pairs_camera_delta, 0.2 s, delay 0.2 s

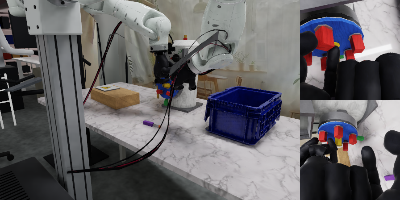R 149 -50 862, 37 66 66, 77 18 -61, 23, tips -14 -141 196, -4 -165 189, -30 -138 94, -13 -136 83, 2 -128 80. L 83 -120 1018, 35 18 92, 12 97 -23, 26, tips -33 150 185, -22 173 181, -29 139 86, -18 136 76, 1 130 70. Camera 371, 0 -96 -29

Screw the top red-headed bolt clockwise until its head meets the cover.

R: position x=+0 y=+0 z=+0 grip=+3 thumb thumb_x=+0 thumb_y=+0 thumb_z=+0 index index_x=+0 index_y=+0 index_z=+0 | L: position x=-13 y=-2 z=-18 rotation rx=-16.3 ry=-3.0 rz=-21.0 grip=+3 thumb thumb_x=+1 thumb_y=+1 thumb_z=+0 index index_x=+0 index_y=-1 index_z=+0
